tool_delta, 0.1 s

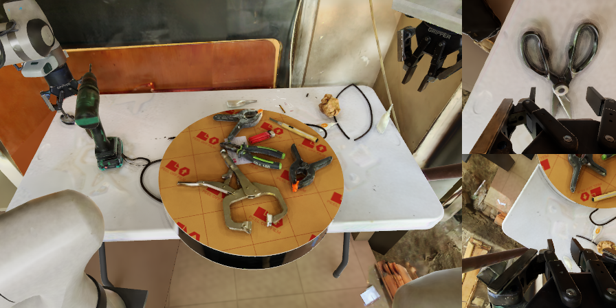R 368 351 504, 0 100 -1, -61 1 79, 31. L -520 644 765, 9 99 -11, 80 -1 61, 73. Camera 694, -1 75 66, 100 1 0

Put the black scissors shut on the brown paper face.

R500500500500500500499 L499499503500500500499
